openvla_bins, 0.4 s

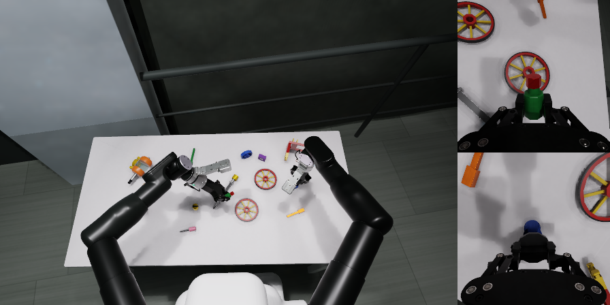R 301 114 1278, 0 45 89, -76 -58 30, 30. L -11 174 1183, 66 47 59, 11 71 -69, 20. Camera 1277, 0 -46 -89

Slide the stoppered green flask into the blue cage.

126 121 111 127 128 130 51 113 123 143 147 127 136 13
